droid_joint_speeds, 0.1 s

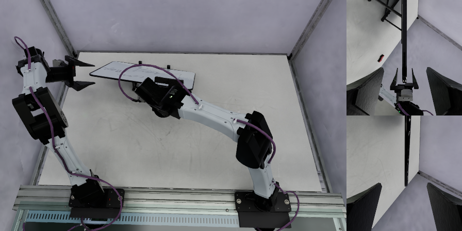R joints 58 116 106 -49 46 -38, 355 10 217, 79 -7 -60, 60 -9 80, 74. L joints 28 121 104 -58 60 -42, 445 364 203, 52 -70 -49, 60 -11 79, 67. Camera -174 14 960, 50 2 -87, 2 -100 0

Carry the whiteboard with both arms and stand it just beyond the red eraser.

[-0.24, 0.21, -0.03, 0.46, -0.14, -0.30, 0.52, -0.20, 0.02, -0.20, 0.48, -0.07, -0.31, 0.62]
